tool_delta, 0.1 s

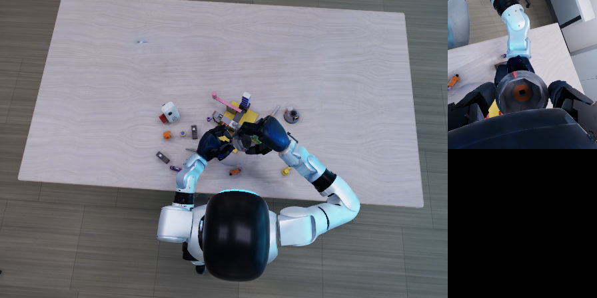R 50 744 191, -80 58 -14, -57 -68 45, 60, tips -21 54 129, -21 125 127, -51 51 53. L 18 773 203, 72 -68 -14, 25 8 96, 15, tips 1 71 125, 2 93 130, 43 43 56. Camera 996, 0 97 23, 100 0 0

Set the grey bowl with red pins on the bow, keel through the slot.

R500500500500500500456t500500500i500500500m500500500 L500500500500500500485t500500500i500500500
